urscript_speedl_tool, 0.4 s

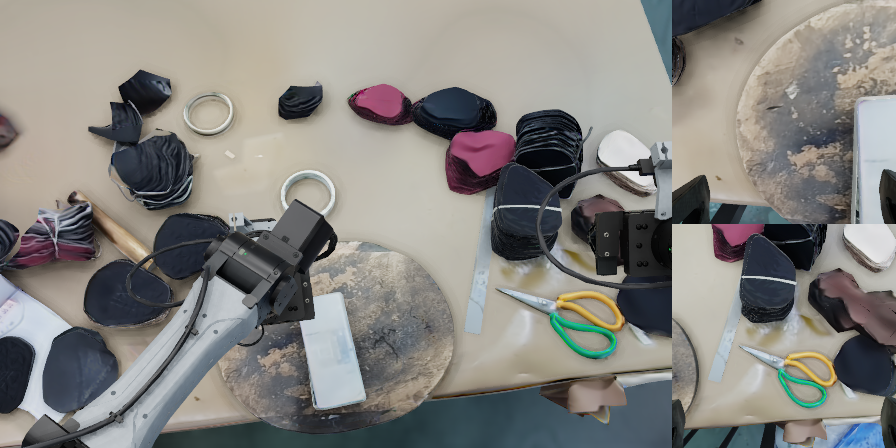R 345 702 298, -3 87 48, 100 0 7, 97. L -105 856 264, -15 97 21, 98 12 16, 85. Camera 1017, 0 91 40, 100 0 0

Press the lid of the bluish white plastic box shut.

speedl(in_tool([0.000, 0.000, 0.000, 0.00, 0.00, 0.00]), a=5) # right
rq_move(1) # right
speedl(in_tool([0.024, -0.086, -0.052, -0.10, -0.01, 0.02]), a=5) # left
rq_move(0) # left
